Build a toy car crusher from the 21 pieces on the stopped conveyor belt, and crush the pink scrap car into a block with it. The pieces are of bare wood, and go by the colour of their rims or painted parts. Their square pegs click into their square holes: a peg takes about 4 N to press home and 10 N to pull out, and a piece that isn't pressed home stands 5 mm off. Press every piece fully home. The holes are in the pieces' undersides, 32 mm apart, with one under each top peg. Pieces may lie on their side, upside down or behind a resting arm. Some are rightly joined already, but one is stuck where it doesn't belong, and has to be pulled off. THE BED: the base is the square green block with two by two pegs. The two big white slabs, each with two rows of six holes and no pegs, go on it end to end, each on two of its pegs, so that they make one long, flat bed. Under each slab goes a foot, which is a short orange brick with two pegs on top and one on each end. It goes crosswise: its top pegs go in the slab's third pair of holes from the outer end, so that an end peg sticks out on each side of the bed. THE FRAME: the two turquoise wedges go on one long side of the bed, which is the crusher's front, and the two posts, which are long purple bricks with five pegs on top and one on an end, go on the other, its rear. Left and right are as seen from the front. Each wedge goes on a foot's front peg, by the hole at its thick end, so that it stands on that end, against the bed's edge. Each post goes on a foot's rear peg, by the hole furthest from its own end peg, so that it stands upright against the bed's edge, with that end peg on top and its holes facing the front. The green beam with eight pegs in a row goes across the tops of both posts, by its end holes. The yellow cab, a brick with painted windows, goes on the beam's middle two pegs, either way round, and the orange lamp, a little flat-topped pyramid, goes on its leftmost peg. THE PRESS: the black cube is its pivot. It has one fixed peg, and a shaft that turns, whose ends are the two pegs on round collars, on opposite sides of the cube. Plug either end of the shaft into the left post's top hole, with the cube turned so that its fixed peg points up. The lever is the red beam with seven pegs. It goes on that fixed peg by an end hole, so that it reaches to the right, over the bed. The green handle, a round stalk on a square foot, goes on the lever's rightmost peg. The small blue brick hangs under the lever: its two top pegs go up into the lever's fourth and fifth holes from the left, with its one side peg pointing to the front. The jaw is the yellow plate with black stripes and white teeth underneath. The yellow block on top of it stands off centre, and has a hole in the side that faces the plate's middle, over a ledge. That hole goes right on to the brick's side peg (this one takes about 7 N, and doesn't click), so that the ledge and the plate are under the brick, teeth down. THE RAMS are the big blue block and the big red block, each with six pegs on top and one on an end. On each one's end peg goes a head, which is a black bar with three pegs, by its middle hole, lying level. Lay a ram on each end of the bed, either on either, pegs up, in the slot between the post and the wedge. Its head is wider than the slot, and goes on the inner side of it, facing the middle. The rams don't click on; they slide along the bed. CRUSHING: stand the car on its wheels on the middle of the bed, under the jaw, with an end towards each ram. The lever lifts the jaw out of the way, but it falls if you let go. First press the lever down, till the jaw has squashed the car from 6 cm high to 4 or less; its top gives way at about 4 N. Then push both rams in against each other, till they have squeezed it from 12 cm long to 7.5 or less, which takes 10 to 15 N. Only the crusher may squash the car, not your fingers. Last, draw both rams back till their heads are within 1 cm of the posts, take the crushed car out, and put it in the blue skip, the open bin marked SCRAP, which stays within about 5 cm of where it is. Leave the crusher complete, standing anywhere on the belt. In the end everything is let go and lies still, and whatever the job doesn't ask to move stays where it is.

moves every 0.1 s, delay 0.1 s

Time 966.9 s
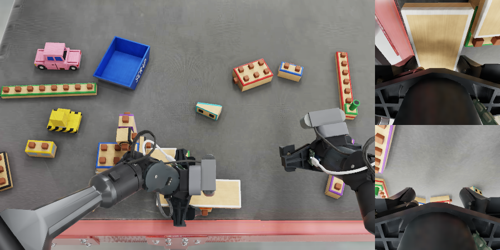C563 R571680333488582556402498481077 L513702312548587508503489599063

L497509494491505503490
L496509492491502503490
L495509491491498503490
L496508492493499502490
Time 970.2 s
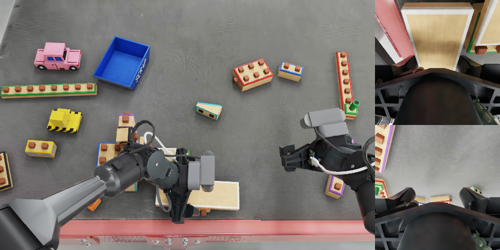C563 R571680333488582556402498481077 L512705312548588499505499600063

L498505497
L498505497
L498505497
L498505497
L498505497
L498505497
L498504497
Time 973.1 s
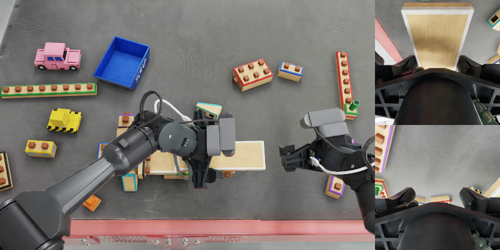C563 R571680333488582556402498481077 L525687330556582514500483599063

L508503516502498501490
L505500510502498501490
L502497505502499500490
L500496504502499500490
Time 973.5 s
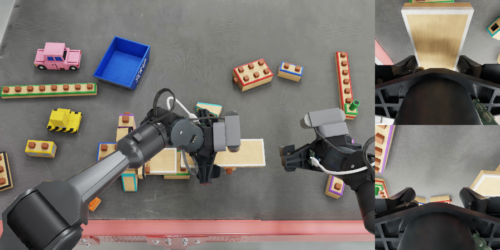C563 R571680333488582556402498481077 L526693333552584513499485599063

L500495503
L500495502502499500490
L499496502
L499497502501499500490
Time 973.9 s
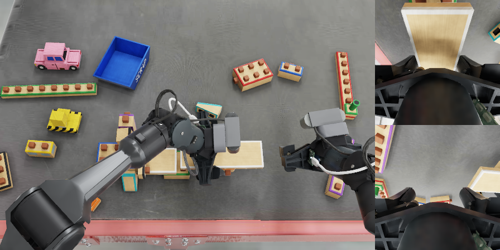C563 R571680333488582556402498481077 L526695333551585512499487599063

L500497502
L500494502
L500491503
L501489503503499499490
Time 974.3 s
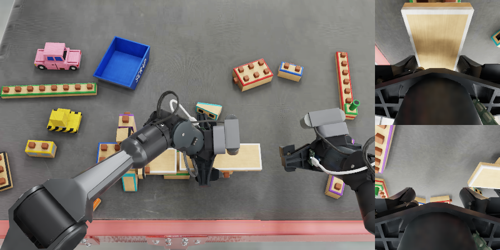C563 R571680333488582556402498481077 L525697332549586511499488599063

L501488503503499499490
L501488503503499498490
L502487503503500498490
L502487503503500498490
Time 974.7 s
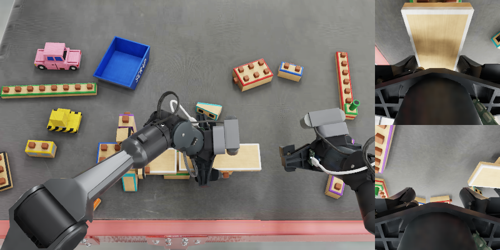C563 R571680333488582556402498481077 L525698332549587511499488599063

L502487503503500498490
L502486503503500498490
L502486503503500498490
L502485503504500498490
L502485503504500498490
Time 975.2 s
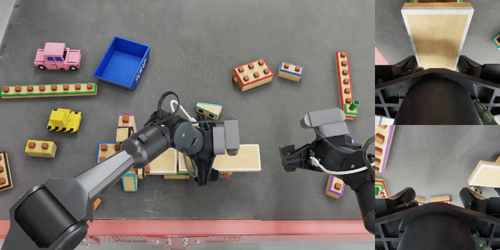C563 R571680333488582556402498481077 L525698332548587510499489599063

L502485504504500497490
L502487503503500498490
L502489503503500498490
L502489503503500498490
L502488503503500498490
L502488503503500498490
L502487503503500498490
L502487503503500498490
L502486503503500498490
L502486503503500498490
L502486503503500498490
L502486503503500497490
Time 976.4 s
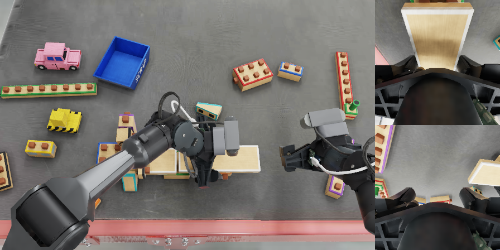C563 R571680333488582556402498481077 L525699332548587509499490599063

L502485503504500497490
L502486503503500498490
L502487503503499498490
L502487503503500498490
L501487503503500498490
L501487503503500498490
L501488502503500498490
L501488502503500498490
L501488502503500498490
L501488502503500498490
L501488503503500498490
L501488502503500498490
L501490502503500498490
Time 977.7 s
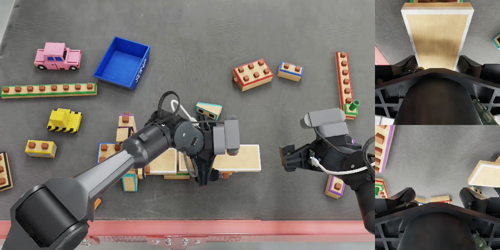C563 R571680333488582556402498481077 L525698332548587510499489599063

L501492502
L501493502
L501494502
L501494502
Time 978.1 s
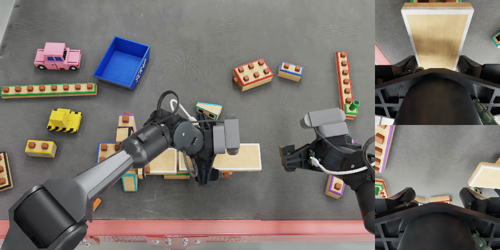C563 R571680333488582556402498481077 L525697332549587510499489599063

L501494502
L501494502
L501494502
L501494502
L501495502
L501498501
hold
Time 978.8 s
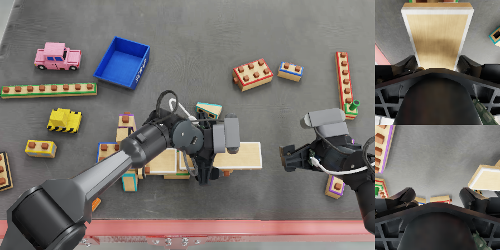C563 R571680333488582556402498481077 L525696333550586512499487599063

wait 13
L499503500499500501490
L499507499
L498511497498500503490
L497515496497500504490
L497515497497500503490
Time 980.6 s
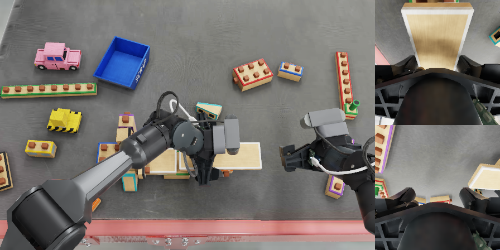C563 R571680333488582556402498481077 L525697333549586512499486599063

L497517497497500503490
L497518497497500503490
L498518498497500503490
L498516498497500503490
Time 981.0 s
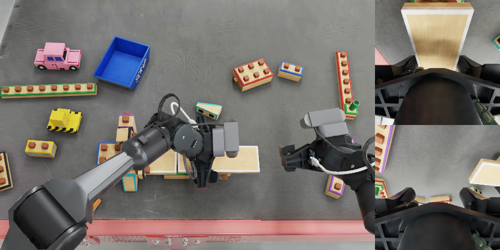C563 R571680333488582556402498481077 L524700332547588511500488599063

L497515498497500503490
L494514498498500503490
L492514499498501503490
L492512501498501503490
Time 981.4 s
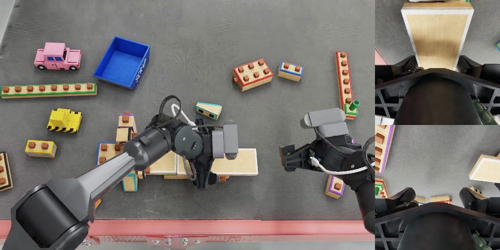C563 R571680333488582556402498481077 L524702331546588509500489599063

L493508502
L494507505499500502490
L495507507500500502490
L495506508
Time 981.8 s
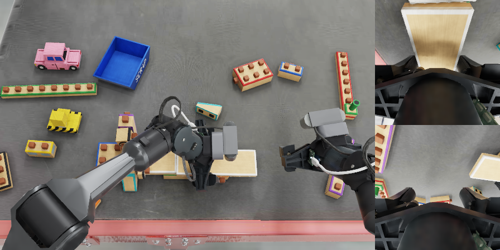C563 R571680333488582556402498481077 L523702331546588509501489599063

L496506510
L496507507497501501490
L497508502495502501490
L497509499492500501490
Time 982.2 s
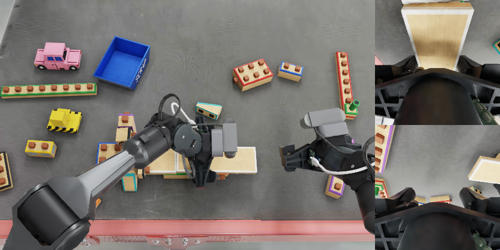C563 R571680333488582556402498481077 L523702333546588510501488599063

L497510500490497501490
L497510498489498501490
L498509494489500501490
L498509494491500502490
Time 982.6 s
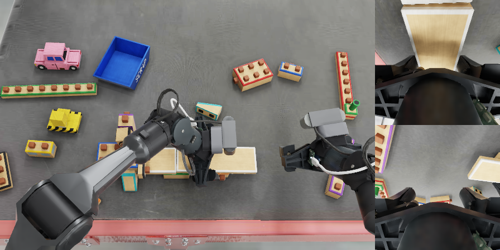C563 R571680333488582556402498481077 L524703333547588505500495600063

L497509494493500502490
L497508495494500502490
L497506496495500502490
L497506496495500501490
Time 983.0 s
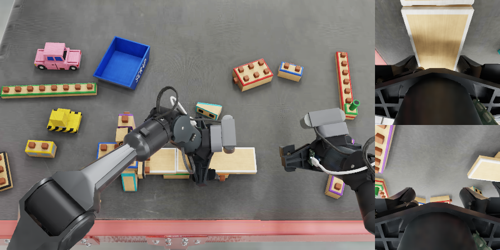C563 R571680333488582556402498481077 L523704333547588502500497600063

L497506496495500501490
L497506496495500501490
L497506495495500502490
L497506495495500502490
L497506495495500502490
L497506495496501502490
L497506495496501501490
L497506495496500501490
L497506495496500502490
L497506496495500502490
L495517495495500503490
L492528495494500505490
L490535493493500507490
L487542490491500508490
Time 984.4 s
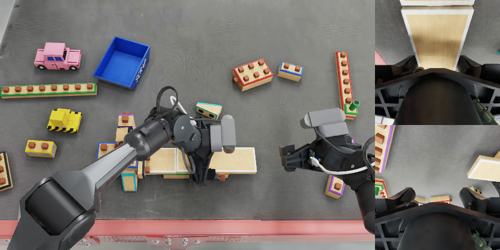C563 R571680333488582556402498481077 L523704333547588502500498600063

L485546489490501509490
L484549487489501510490
L484547487489501510490
L484545488490501510490
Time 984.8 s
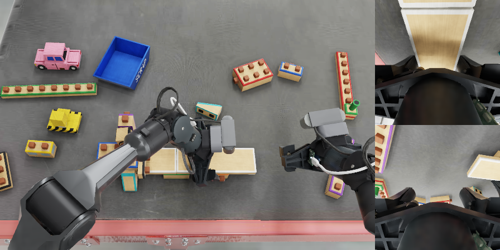C563 R571680333488582556402498481077 L523705333547588502500498600063

L488532491492500507490
L493520494494500504490
L496511497496499502490
L499501499498499499490
L499502499
L498507499497499501490
L498508498497499501490
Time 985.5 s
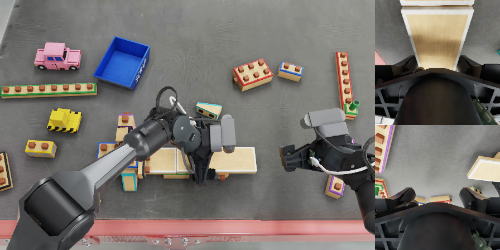C563 R571680333488582556402498481077 L524704333548588503500497600063

L499508498497499501490
L499508498497500501490
L499508498497500501490
L498508498497500501490
L498508498497499501490
L499508498497499501490
L499508498497499501490
L498508498497500501490
L498508498497500501490
L499508498497500501490
L499508499497499501516
L499508499497499501516
L499508498497500501513
L498508498496500501500
